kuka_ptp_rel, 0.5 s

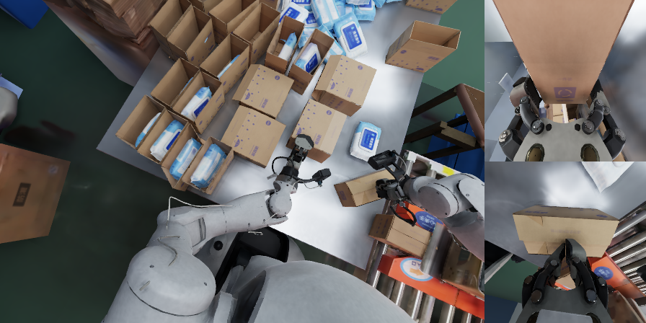R joints -7 -40 -8 -100 -13 9 65, 401 -193 120, 10 11 -99, 72 -69 -1, 0. L joints 75 -74 -32 -79 157 18 -51, 451 93 88, 99 0 -15, -15 -3 -99, 98. Camera 161 203 858, 18 7 -98, 42 -91 1

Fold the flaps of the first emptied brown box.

R: PTP_REL {A1 0.03, A2 -0.04, A3 -0.01, A4 0.06, A5 0.03, A6 0.02, A7 0.05}
L: PTP_REL {A1 0.31, A2 -0.23, A3 -0.58, A4 0.05, A5 0.33, A6 -0.09, A7 0.41}
L: GRIP(87.8)
